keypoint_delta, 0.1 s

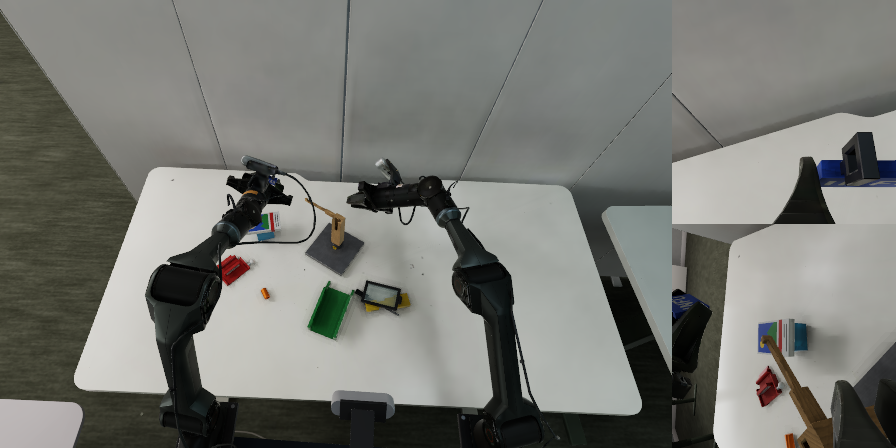R 71 875 617, -81 53 24, 56 82 10, 16. L -163 835 652, 9 50 86, 95 22 -23, 55. Camera 1042, 2 85 53, 100 -3 0

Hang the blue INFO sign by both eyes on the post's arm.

R500500500503504501497496500 L513528514485515484563537474
